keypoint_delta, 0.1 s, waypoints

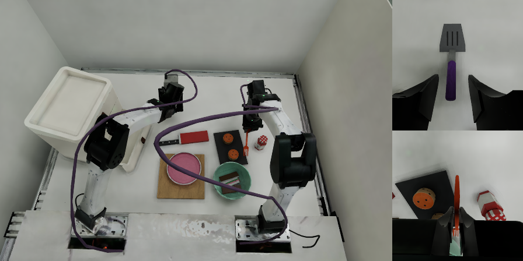R 234 868 471, 3 96 28, 99 0 -10, 7. L -94 893 612, -2 64 77, 100 -1 3, 48. Camera 963, 2 88 47, 100 -2 0

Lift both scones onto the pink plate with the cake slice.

R500500501507500497493500499 L500512510507497501498499501
